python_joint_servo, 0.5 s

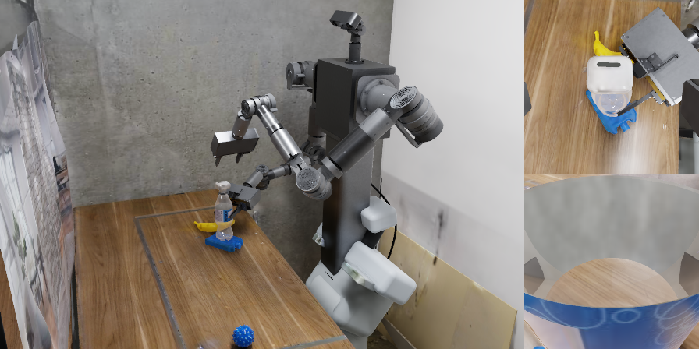R joints 91 -89 -98 -81 71 32 -77, 471 -107 130, 74 60 -30, 63 -78 0, 66. L joints -136 -98 146 -97 -47 87 7, 470 -53 362, 6 -61 -79, -99 -10 0, 72. Camera 996 1732 989, -33 -88 -34, -94 35 0
right.servo_j([1.594, -1.547, -1.713, -1.409, 1.244, 0.553, -1.337])
right.gripper.move(0.066)
left.servo_j([-2.380, -1.705, 2.540, -1.699, -0.823, 1.521, 0.131])
left.gripper.move(0.072)

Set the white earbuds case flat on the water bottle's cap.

right.servo_j([1.594, -1.547, -1.712, -1.411, 1.240, 0.555, -1.335])
right.gripper.move(0.079)
left.servo_j([-2.374, -1.704, 2.542, -1.701, -0.821, 1.518, 0.130])
